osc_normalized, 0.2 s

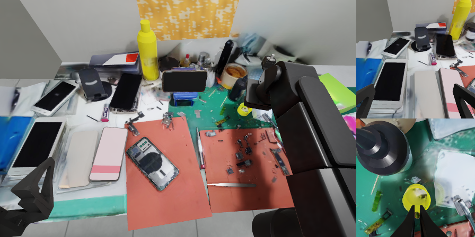R 634 -272 54, 31 -7 -95, -23 -97 0, 6. L 441 242 148, 94 2 -35, 2 -100 0, 99. Camera 364 -4 422, 52 -9 -85, -6 -100 7

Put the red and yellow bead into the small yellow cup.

[-0.006, 0.002, -0.016, 0.006, 0.003, -0.002, 0.98, 0.000, 0.000, 0.000, 0.000, 0.000, 0.000, -0.98]
